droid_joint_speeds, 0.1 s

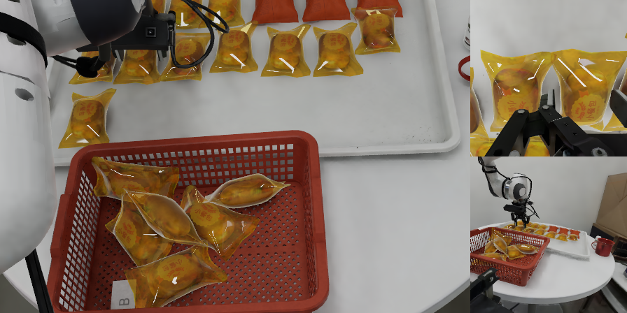R joints 18 66 -4 -73 8 152 2, 748 214 43, 19 9 -98, -15 99 6, 64. Camera -97 -209 855, 61 21 -76, 19 -97 -12

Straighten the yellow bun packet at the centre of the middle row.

[0.00, 0.01, 0.00, 0.02, 0.00, -0.01, 0.00, 0.28]
